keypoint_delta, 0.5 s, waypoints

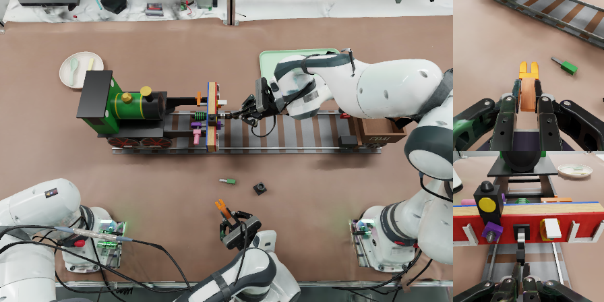R 30 900 481, -81 58 2, 1 -1 100, 4. L -10 957 127, -49 52 70, 81 -4 59, 17. Camera 1039, -1 94 35, 100 1 0

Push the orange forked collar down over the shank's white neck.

R500497498498498503498498494 L476354589491544453515526485
